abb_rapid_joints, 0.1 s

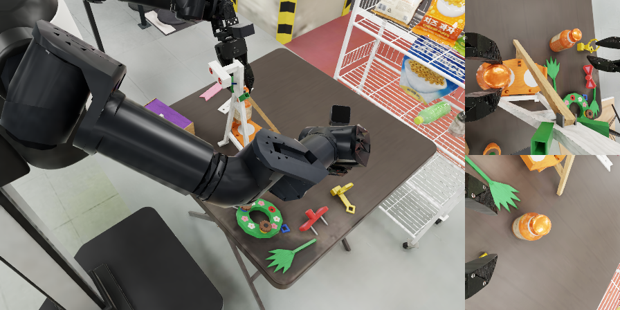R joints -50 -42 66 -57 -37 32 32, 580 -308 -41, 37 34 -87, 67 -74 0, 61. L joints -66 22 -81 -61 18 21 -61, 532 10 53, -7 -50 -86, -99 14 0, 38. Camera -38 -644 820, 39 49 -78, 78 -63 0
T_ROB_R: MoveAbsJ [-50.4,-41.6,65.9,-57.0,-37.0,32.1,32.5], vmax, fine, tool0;
T_ROB_R: g_MoveTo 61.4;
T_ROB_L: MoveAbsJ [-66.5,21.7,-81.2,-60.8,17.7,21.3,-61.3], vmax, fine, tool0;
T_ROB_L: g_MoveTo 37.8;

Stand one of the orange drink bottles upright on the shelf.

T_ROB_R: g_MoveTo 61.5;
T_ROB_L: MoveAbsJ [-66.3,20.0,-81.2,-60.8,17.7,22.7,-60.5], vmax, fine, tool0;
T_ROB_L: g_MoveTo 0.0;
